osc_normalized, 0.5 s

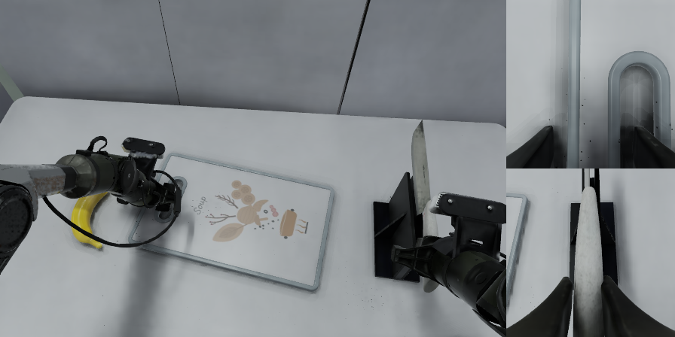R 281 -222 171, 61 -1 -79, -6 -100 -4, 18. L 413 247 13, 35 -5 -93, -14 -99 0, 55. Camera 18 8 710, 57 6 -82, 10 -99 0

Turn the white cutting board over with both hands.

[0.009, 0.005, -0.092, -0.049, 0.075, -0.004, 1.00, 0.000, 0.000, 0.000, 0.000, 0.000, 0.000, -0.11]
